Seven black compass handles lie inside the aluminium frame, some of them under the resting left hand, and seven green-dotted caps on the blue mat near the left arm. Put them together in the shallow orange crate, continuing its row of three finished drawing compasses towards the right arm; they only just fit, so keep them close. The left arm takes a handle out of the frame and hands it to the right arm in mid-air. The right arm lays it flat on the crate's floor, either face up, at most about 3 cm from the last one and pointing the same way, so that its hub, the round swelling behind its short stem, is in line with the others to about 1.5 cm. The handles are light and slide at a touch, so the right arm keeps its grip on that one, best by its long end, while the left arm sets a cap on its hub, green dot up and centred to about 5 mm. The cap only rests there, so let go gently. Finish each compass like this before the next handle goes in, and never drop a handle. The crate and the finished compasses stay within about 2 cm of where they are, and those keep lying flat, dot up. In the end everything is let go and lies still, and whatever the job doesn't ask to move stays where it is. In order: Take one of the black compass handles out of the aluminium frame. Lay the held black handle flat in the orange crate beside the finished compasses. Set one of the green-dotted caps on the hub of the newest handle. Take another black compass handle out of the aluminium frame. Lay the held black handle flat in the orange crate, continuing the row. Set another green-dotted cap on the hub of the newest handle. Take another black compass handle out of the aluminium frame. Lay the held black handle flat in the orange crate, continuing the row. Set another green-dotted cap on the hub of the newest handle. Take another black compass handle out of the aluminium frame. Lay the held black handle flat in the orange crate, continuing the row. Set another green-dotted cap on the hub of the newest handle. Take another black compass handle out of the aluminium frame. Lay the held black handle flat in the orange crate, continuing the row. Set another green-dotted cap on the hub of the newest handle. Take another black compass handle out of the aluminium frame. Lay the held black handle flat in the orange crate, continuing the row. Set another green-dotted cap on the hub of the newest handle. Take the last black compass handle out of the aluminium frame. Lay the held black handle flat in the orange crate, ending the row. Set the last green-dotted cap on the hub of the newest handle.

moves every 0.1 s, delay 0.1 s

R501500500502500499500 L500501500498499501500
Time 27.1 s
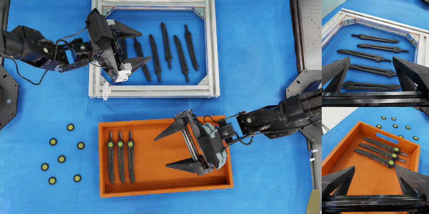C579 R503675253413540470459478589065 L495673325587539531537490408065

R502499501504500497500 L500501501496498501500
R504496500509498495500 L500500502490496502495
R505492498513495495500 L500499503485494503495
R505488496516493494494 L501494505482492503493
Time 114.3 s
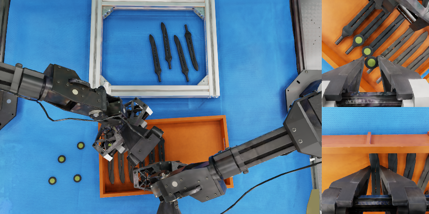C579 R510699242501599514400502492012 L494685264529592476438499422020

L527494506
L524493506499499497500
L519492504
L516493504
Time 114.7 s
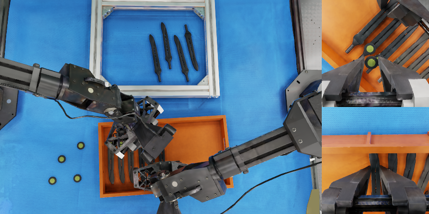C579 R510699242501599514400502492012 L500687265529593476438499422020

L515493503499500497500
L515493504499500497500
L515493504499499497500
L515492504499499497500
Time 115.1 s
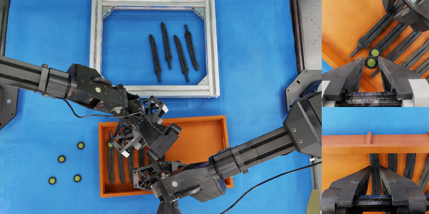C579 R510699242501599514400502492012 L503688266528593475438498422020

L513491503499499497500
L511489503499499496500
L509490502499500497500
L509489503499500496500
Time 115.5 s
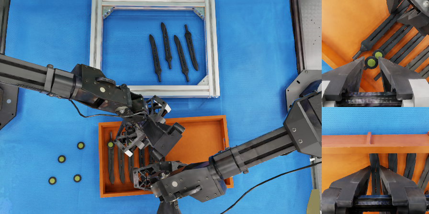C579 R510699242501599514400502492012 L504689266528593476438498422020

L509488502499499496500
L508488502499499497500
L507488502499499497500
L508488502499499497500
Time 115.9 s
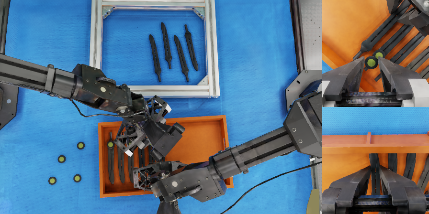C579 R510699242501599514400502492012 L504689266528593475437498422020

L507489501499499497500
L505491501
L503493500
L502494501
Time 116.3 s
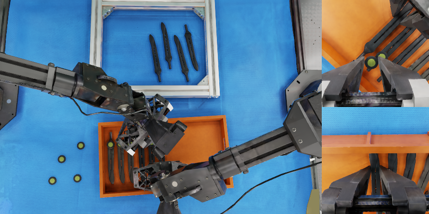C579 R510699242501599514400502492012 L505688267530592475438499421020

L501496501
L501497500
hold
hold
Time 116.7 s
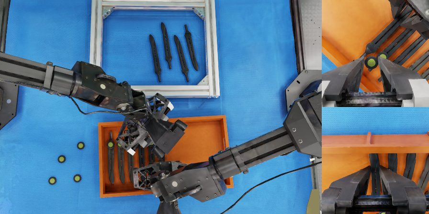C579 R510699242501599514400502492012 L506687267531592475438499421020

hold
L504503495
L510505490
R500500500 L511511489
L508520488
L503521491
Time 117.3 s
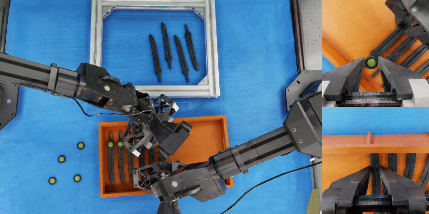C579 R510699242501599514400502492012 L510687266533591475438501421020

L500519494
L499515495
L498513495
L497512495
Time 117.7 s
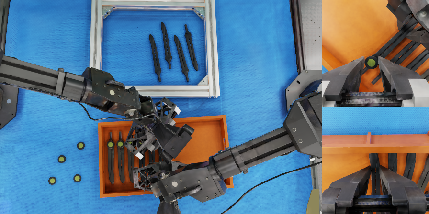C579 R510699242501599514400502492012 L511690265533591475439500421020

L497511495
L496511496
L496510496
L497509496
L497507497
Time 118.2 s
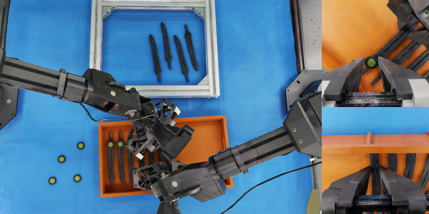C579 R510699242501599514400502492012 L511691265532591475439500421020

L498504498
L499502499
L499501500500500500514
L499500500500500500509
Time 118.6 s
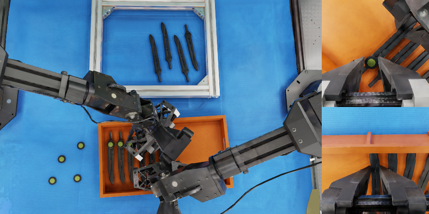C579 R510699242501599514400502492012 L510692264532592475438500421023

hold
hold
L499492500
L499485500
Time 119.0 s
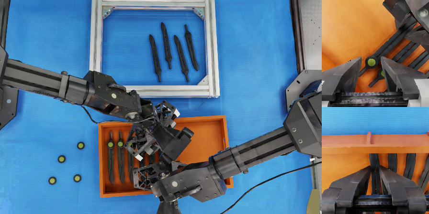C579 R510699242501599514400502492012 L510692264531592475438500421029

R500500500500500500514 L500470504
R500500501500500500511 L503456509500501499500
R500500500500500500506 L504461509
R498499500 L504471522502503500500
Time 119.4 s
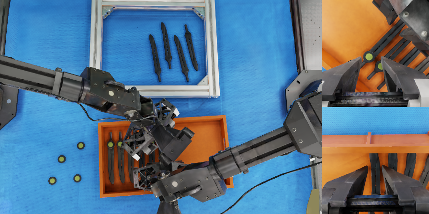C579 R510699242501599515400502492022 L509686264528593475436498423029

R497497500 L503478533505506503500
R495494500 L502483544508510506500
R494491500 L502487548510514507500
R495489500 L500494547511516508500
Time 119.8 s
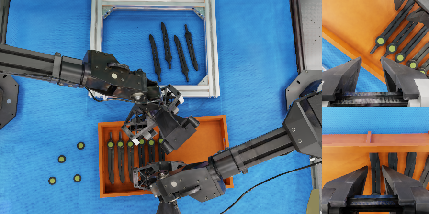C579 R509699242502599515400503493022 L508680274520596478428499430029

R496488499 L499498547512516509500
R496482498 L499498547513516508500
R495476498 L499498547513516508500
R498465503 L499499547514515507500
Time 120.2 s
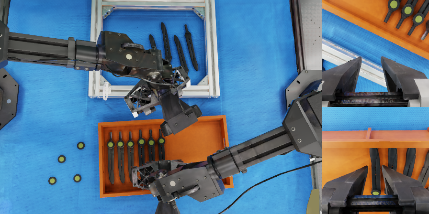C579 R510697243503599516400504493022 L508680288506599490415500448029

R500455508498500503500 L499499547514515507500
R506451513498500503500 L499501542513513505500
R514454515 L499502537511511503500
R519457515 L499504534510510503500
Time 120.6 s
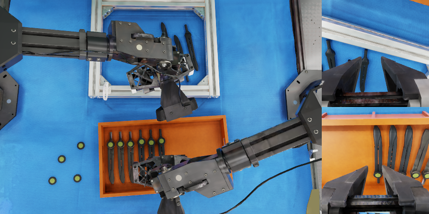C579 R511686246502599515400504493022 L507681301498600506406500466029

R514470509 L500502524506506502500
R519475507500500502517 L500507527507505501500
R526479507500501501517 L499511530507506501500
R524481505500501501509 L499510528507506501500
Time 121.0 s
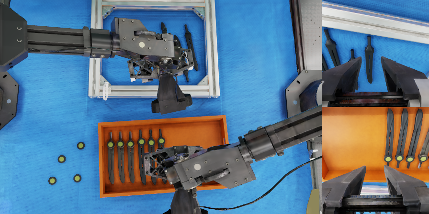C579 R519676251502599515400503494037 L507683310497599516403501478029

R523487501 L496513521504503502500
R522492498 L497511514
R520494496 L497511511
R517495495 L496510510
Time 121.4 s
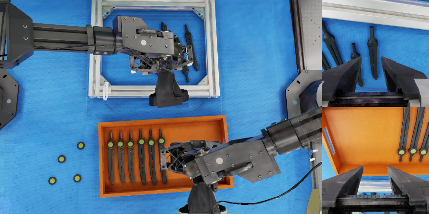C579 R526674252503599516400503495038 L507687314497598519402501481029

R512495496 L496507509
R510495496 L496505507
R509496496 L496503506
R509496496500500501500 L497502505
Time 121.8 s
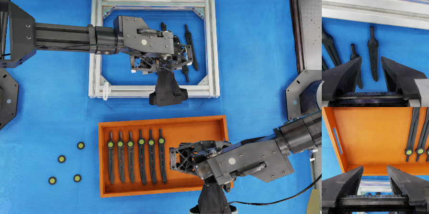C579 R530673252502599516400503495038 L507688315497598519402501481029

R509496495 L496503506
R509497496 L496503505
R507496496 L497502505
R505496496 L498501504
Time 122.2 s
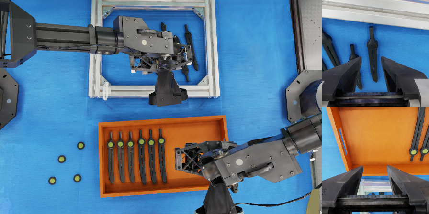C579 R533673252503599516400503495038 L507689315497598519402501481029

R503497496 L498500503
R501497496 L498501502
R500496497
R501497497
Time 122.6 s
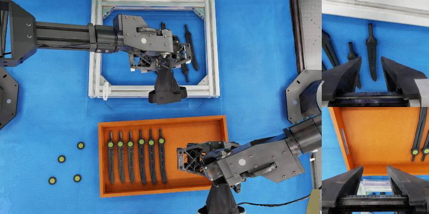C579 R533673252502599516400503495038 L506689316497598519402500480029

R501497496
R501498496
R500499499
hold
hold
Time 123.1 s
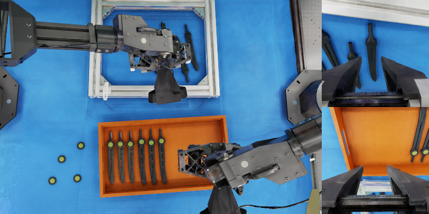C579 R533673251502599516400503495038 L506689316496598519402500480029

hold
L499505504501499499500
L497512509
L497516508
L498518505
L500514501
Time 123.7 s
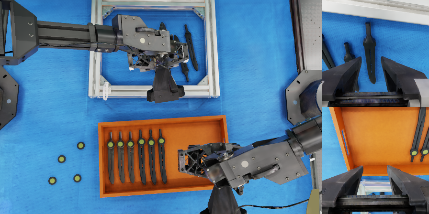C579 R533673251502599516400502495038 L505694318497598520402501480029

L500511500
L500506500
L501503500
L500502500
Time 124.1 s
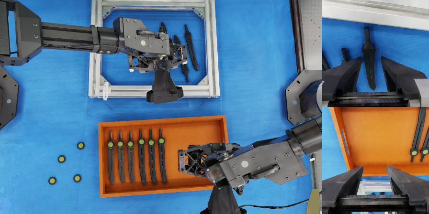C579 R533673251502599516400502495038 L505697318497598520402501480029

L500503500
L500502500
L500502500
L500502500
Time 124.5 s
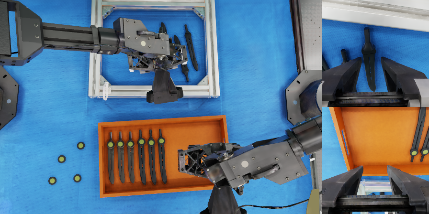C579 R533673251502599516400502495038 L505697318497598520402501480029

hold
L500501500500499500471
L500502500500499500471
L501502499499499500485
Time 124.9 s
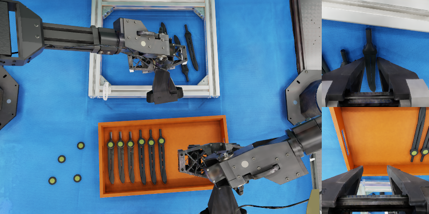C579 R533673251502599516400502495038 L505697318497598520402501480014

L500501500499499500489
L500502500500499501489
L500501500500500500489
L500494500
L500485500
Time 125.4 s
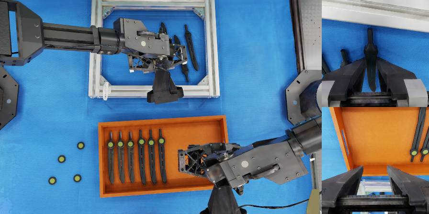C579 R533673251502599516400502495038 L505697319497598520402501479012

L501471500
L503457500
L506446501500500497490
L506443501500500497490
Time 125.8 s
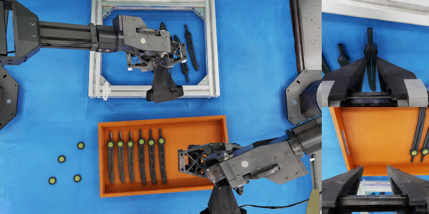C579 R533673251501599516400502495038 L504692318493598519402497478012

L506443500500501496490
L505456501500501496490
L505468499500498496490
L505476496501495497490
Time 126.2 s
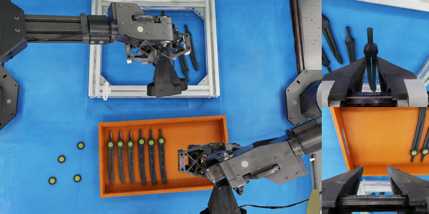C579 R533673251501599516400502495038 L504679318493598519402498478012

L504479493501488496490
L504482488501484496490
L505484485501481496490
L505485482501480497490
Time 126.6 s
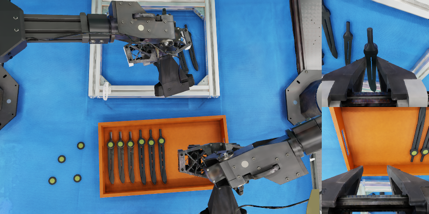C579 R533673251501599516400502495038 L504677317490598519409499458012

L505488481500480497490
L504492482500480498490
L504493483500479498490
L503494483500479499490
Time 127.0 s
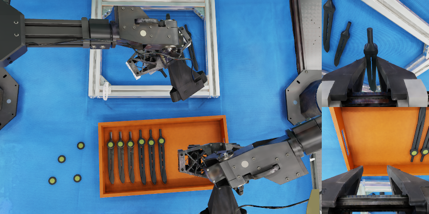C579 R533673251501599516400502495038 L504675313487598516425500434012

L504494483500479499490
L504494482500480498490
L504495482500480498490
L504494482500480498490
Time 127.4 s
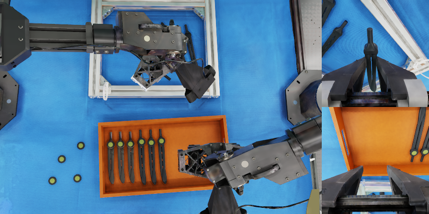C579 R533673251501599516400502495038 L503675309483598512447501415012

L504494483500479498490
L503494482500479498490
L503494483500479498490
L504495482500480499490
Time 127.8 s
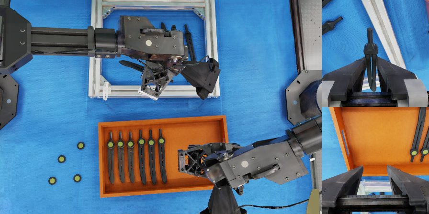C579 R533673251501599516400502495038 L503675305481598507474502404012

L504495482500480499490
L503495482500479499490
L504494482500479498490
L504494483500479498490
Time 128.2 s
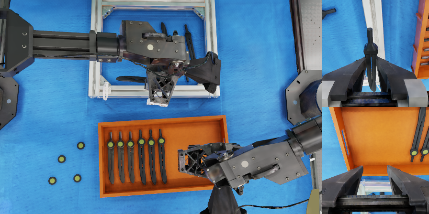C579 R533673251501599516400502495038 L502675301479598501503502400012

L504494483500480498490
L504494482500480498490
L503494483500480498490
L502494483500479498490
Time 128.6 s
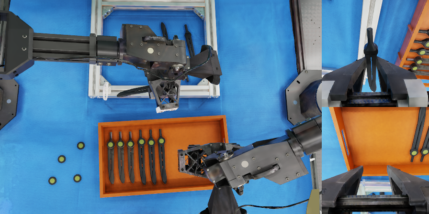C579 R533673251501599516400502495038 L502675297480598496531502405012

L501494482500479498490
L501493482500479498490
L501491482500480497490
L501489482500480497490
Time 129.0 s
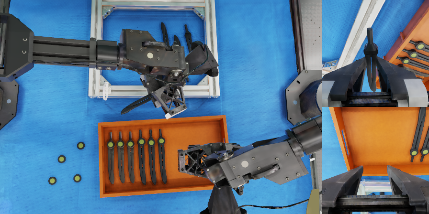C579 R533673251501599516400502495038 L501677292481598491557503418012

L501488482500480497490
L501487482500479497490
R497499500 L501487483500479497490
R494499501 L502487483500479497490
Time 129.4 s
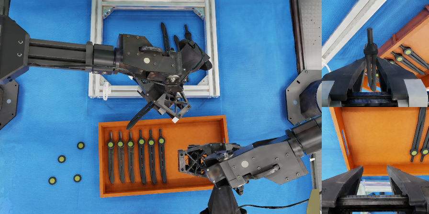C579 R533673251501599516400502495038 L501677287485598486578504437012

R482498503 L501489483500480497490
R472499507 L500489483500480497490
R464500510 L501489482500479497490
R461500511 L501488482500479497490
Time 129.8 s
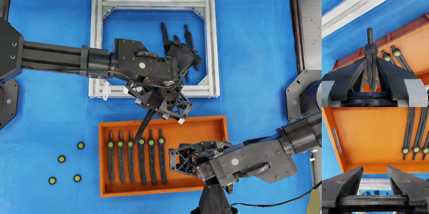C579 R525671252501599515400501494038 L500677283489598483593504462012

R460500510 L501489483501480497490
R459500510 L500489484500480497490
R473501507 L500489488500488497490
R477501506 L500489492500487497490
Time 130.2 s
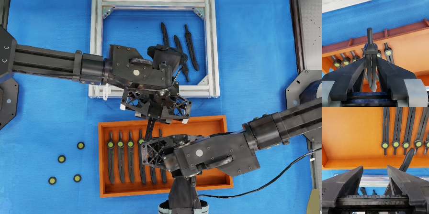C579 R512670256501599515400502495038 L500676278494598482599503486012

R476500506 L501489493500485497490
R481501504 L501490494500488497490
R484501505 L501490494500490497490
R485502505 L500490495500490498490
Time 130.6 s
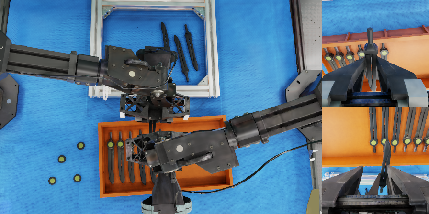C579 R506670257501599515400502495038 L499676277498598481600503504012

R490507504 L500490495500493498490
R495511503 L501490496500498498490
R497511502 L500490496
R499512502 L500490496
